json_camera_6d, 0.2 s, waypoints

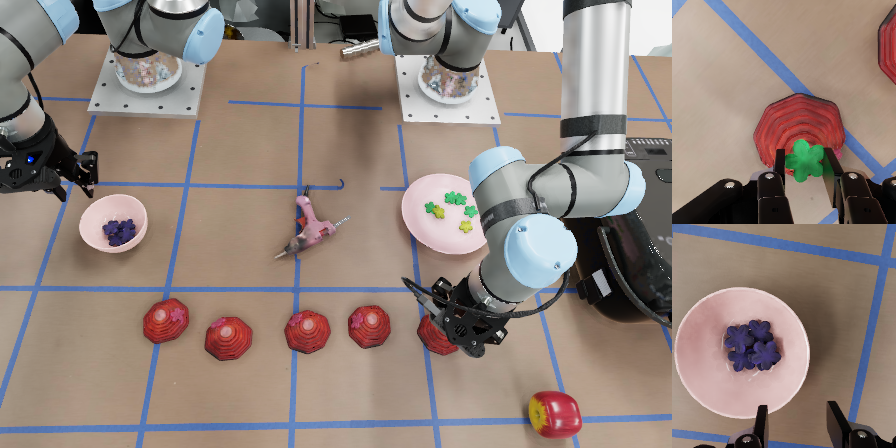R -467 -56 778, -7 49 87, -98 14 -16, 43. L 204 177 768, -11 48 87, -73 -64 26, 29. Camera 802, 7 -49 -87
{"right": {"position": [-0.467, -0.056, 0.778], "rotation": [0.200, 0.860, -0.469, -0.977, 0.140, -0.161], "gripper": 0.043}, "left": {"position": [0.204, 0.177, 0.768], "rotation": [-0.677, 0.601, -0.426, -0.727, -0.636, 0.259], "gripper": 0.029}}

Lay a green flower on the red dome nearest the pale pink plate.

{"right": {"position": [-0.467, -0.056, 0.778], "rotation": [0.200, 0.860, -0.470, -0.977, 0.140, -0.160], "gripper": 0.044}, "left": {"position": [0.203, 0.180, 0.772], "rotation": [-0.677, 0.600, -0.427, -0.727, -0.636, 0.258], "gripper": 0.000}}
